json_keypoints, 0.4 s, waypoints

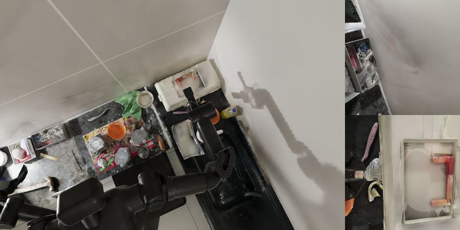R 314 -593 168, 27 -17 -95, -1 -98 17, 12. L 375 452 292, 77 -27 -58, -34 -94 -1, 103. Camera 134 -370 1490, 13 -5 -99, -39 -92 0
{"right": {"points": [281.1, -572.4, 281.9, 314.0, -576.8, 165.4, 313.5, -608.7, 171.0]}, "left": {"points": [282.7, 485.2, 361.5, 353.5, 394.5, 291.1, 395.6, 510.1, 292.1]}}

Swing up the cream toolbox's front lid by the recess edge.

{"right": {"points": [333.1, -578.0, 291.7, 363.6, -589.6, 175.4, 362.9, -616.4, 181.2]}}
